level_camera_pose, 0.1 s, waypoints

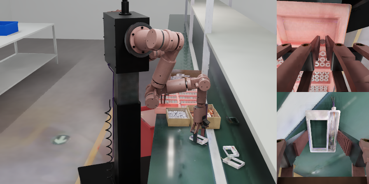R 322 827 1546, 1 100 0, -73 0 -68, 57. L 161 789 1986, -1 100 0, -100 -1 0, 11. Base. Camera 849, 0 34 94, 100 0 0
R580707636501600500427500432057 L540697747499600500400499500011 B500500500

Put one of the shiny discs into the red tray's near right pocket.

R580707636500600500425500434045 L540697746500600499400500502009
